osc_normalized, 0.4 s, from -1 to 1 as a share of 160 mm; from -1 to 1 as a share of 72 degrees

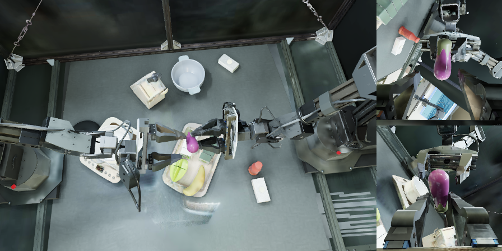R -5 -44 195, 0 100 3, 51 -3 86, 26. L -26 -5 209, -7 -97 -21, 50 -22 84, 55. Camera -224 -15 849, 37 -2 -93, -10 -100 -1

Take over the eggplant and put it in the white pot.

[0.000, 0.002, -0.002, 0.000, 0.003, -0.002, 1.00, -0.024, -0.133, 0.017, 0.013, 0.037, 0.002, -0.75]
